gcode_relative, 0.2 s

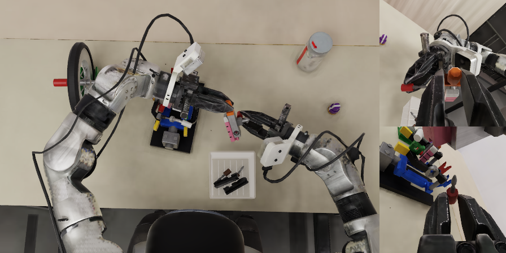R 299 -89 141, 47 86 -20, 67 -20 71, 10. L 295 -47 226, -22 -96 -15, -75 6 66, 12. Camera 72 8 938, 25 1 -97, 5 -100 0

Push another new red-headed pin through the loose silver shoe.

T1 G91 G1 X-1.1 Y2.1 Z2.3 A-0.1 B-0.2 C0.3 S0.0
T2 G91 G1 X0.0 Y0.0 Z0.0 A0.0 B0.0 C0.0 S0.0
